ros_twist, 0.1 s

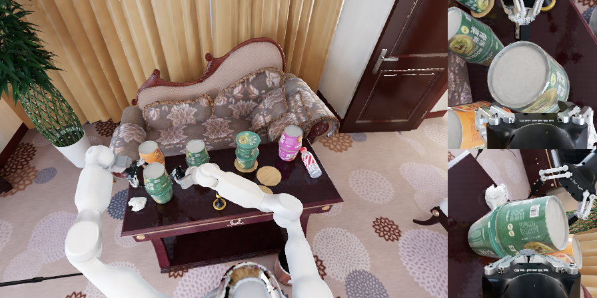R 645 298 173, 44 70 -55, 53 29 80, 0. L 651 401 175, 27 -39 -88, -90 22 -38, 96. Camera -86 43 1111, 69 -3 -72, -8 -100 -3

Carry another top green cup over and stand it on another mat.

right_twist: {linear: {x: 0.002, y: -0.004, z: -0.015}, angular: {x: -0.01, y: 0.03, z: -0.05}}
right_gripper: {position: 0.000}
left_twist: {linear: {x: -0.002, y: 0.001, z: -0.011}, angular: {x: -0.03, y: 0.01, z: -0.01}}
left_gripper: {position: 0.093}
